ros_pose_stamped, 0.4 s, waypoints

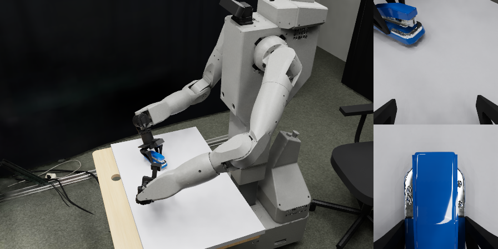R 501 -33 28, -19 46 -87, 92 39 0, 55. L 542 174 66, -52 -72 -46, -81 58 0, 77. Camera 900 1493 1311, -29 -77 -56, -94 35 0
right_pose: {position: {x: 0.5011, y: -0.0333, z: 0.0282}, orientation: {x: -0.535, y: -0.804, z: -0.142, w: 0.216}}
right_gripper: {position: 0.0551}
left_pose: {position: {x: 0.5423, y: 0.1742, z: 0.0657}, orientation: {x: 0.390, y: -0.760, z: 0.239, w: 0.463}}
left_gripper: {position: 0.0766}

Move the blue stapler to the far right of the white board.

right_pose: {position: {x: 0.5197, y: -0.0587, z: 0.0328}, orientation: {x: -0.407, y: -0.876, z: -0.110, w: 0.234}}
right_gripper: {position: 0.0150}
left_pose: {position: {x: 0.5424, y: 0.1743, z: 0.0657}, orientation: {x: 0.389, y: -0.760, z: 0.239, w: 0.463}}
left_gripper: {position: 0.0784}
